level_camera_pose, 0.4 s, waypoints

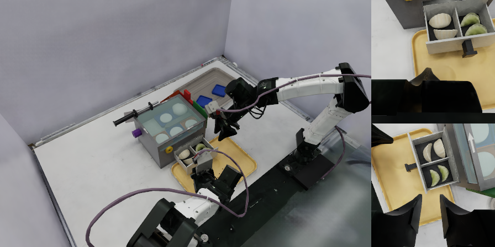R 126 750 588, -67 70 -23, -34 -2 94, 34. L 34 826 440, -43 46 78, 88 4 47, 0. Camera 903, 0 76 65, 100 0 0
R532688397433570477466498594034 L509706360457546578588504547000

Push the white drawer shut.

R547684406432570478472503596035 L514709369457543579587498549000
